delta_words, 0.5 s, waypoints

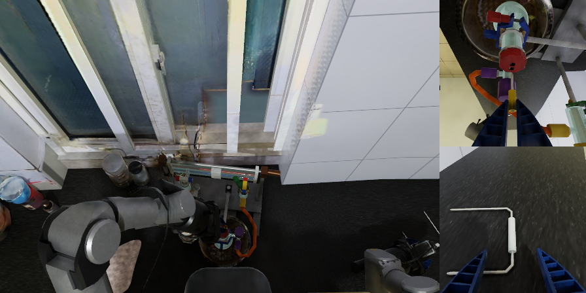R 682 1280 233, 82 50 29, 36 -4 -93, 61. L -3 1086 275, 49 87 6, -9 -2 100, 9. Camera 1316, -1 89 45, 100 2 0

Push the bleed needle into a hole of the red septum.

R right 0 tipaway 0 open 1 L down 8 tipaway 0 close 9
